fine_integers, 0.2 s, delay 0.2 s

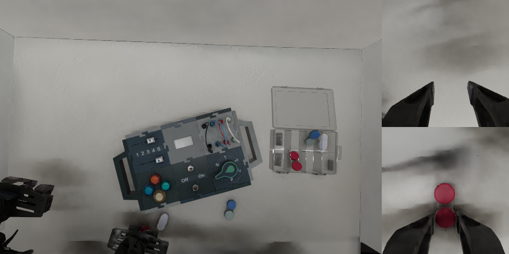R 116 135 17, -17 5 -98, 25 97 0, 28. L 280 379 113, 0 1 -100, 26 97 1, 39. Camera 420 9 631, 3 -2 -100, 1 -100 2
11632,13500,1707,-3785,-29374,-367,2752,28038,37921,11306,-4047,-31125,-143,3936

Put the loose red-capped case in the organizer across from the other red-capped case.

11732,10364,5790,-6673,-28807,340,1434,28022,37910,11301,-4048,-31130,-139,3970
